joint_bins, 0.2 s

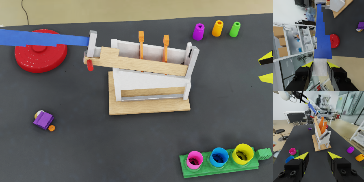R joints -32 -22 42 111 -15 50 -62, 595 -274 226, 19 77 -61, 97 -24 0, 46. L joints -13 -2 22 107 67 77 81, 628 436 369, 86 -3 -52, -49 25 -83, 36. Camera 182 68 842, 52 -3 -85, -7 -100 0

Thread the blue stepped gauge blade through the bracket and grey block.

128 128 128 128 128 128 128 137 128 128 128 128 127 128 129 70
